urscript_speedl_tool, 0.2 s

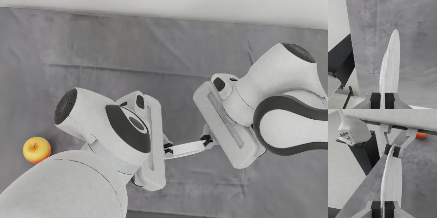R 98 779 260, -52 79 -34, -42 11 90, 4. L 9 775 238, 62 78 -3, -6 8 99, 5. Camera 951, 0 92 40, 100 0 0

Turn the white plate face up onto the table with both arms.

speedl(in_tool([-0.036, -0.010, 0.038, -0.10, -0.07, -0.09]), a=5) # right
rq_move(255) # right
speedl(in_tool([0.020, -0.013, 0.051, -0.16, -0.01, 0.06]), a=5) # left
rq_move(250) # left
